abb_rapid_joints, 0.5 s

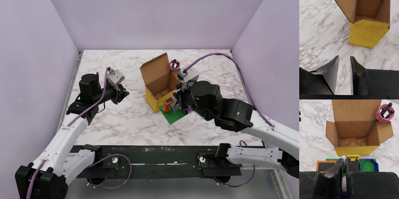R joints 61 60 65 -32 29 12, 219 -64 307, 79 45 -41, 51 -86 3, 6. L joints -13 56 42 -11 33 15, 285 156 218, 62 -69 -36, -74 -67 1, 20. Camera -107 49 848, 48 -1 -88, -1 -100 0
T_ROB_R: MoveAbsJ [61.2,60.0,65.3,-32.1,28.5,11.9], vmax, fine, tool0;
T_ROB_R: g_MoveTo 6.2;
T_ROB_L: MoveAbsJ [-12.8,55.7,41.5,-11.2,32.9,14.5], vmax, fine, tool0;
T_ROB_L: g_MoveTo 20.2;

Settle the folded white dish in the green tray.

T_ROB_R: MoveAbsJ [64.6,58.3,47.8,-16.9,35.3,16.0], vmax, fine, tool0;
T_ROB_R: g_MoveTo 0.0;
T_ROB_L: g_MoveTo 19.8;
